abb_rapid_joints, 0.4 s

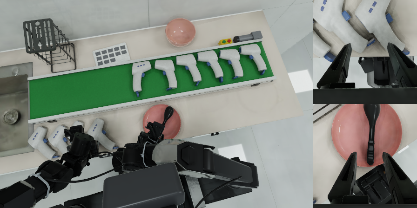R joints 72 132 -99 72 -47 117, 216 -50 107, 51 -38 -77, -59 -81 1, 35. L joints -37 88 -32 5 18 -30, 237 219 95, 41 -1 -91, -4 -100 -1, 55. Camera 148 -30 855, 24 -6 -97, -22 -97 0
T_ROB_R: MoveAbsJ [72.0,132.0,-99.1,72.1,-47.2,117.2], vmax, fine, tool0;
T_ROB_R: g_MoveTo 35.1;
T_ROB_L: MoveAbsJ [-37.3,88.3,-31.9,4.8,18.5,-29.6], vmax, fine, tool0;
T_ROB_L: g_MoveTo 54.7;

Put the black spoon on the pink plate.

T_ROB_R: MoveAbsJ [68.6,131.6,-87.6,58.3,-48.0,114.0], vmax, fine, tool0;
T_ROB_R: g_MoveTo 34.0;
T_ROB_L: MoveAbsJ [-37.3,88.3,-31.7,4.6,18.3,-29.8], vmax, fine, tool0;
T_ROB_L: g_MoveTo 55.5;
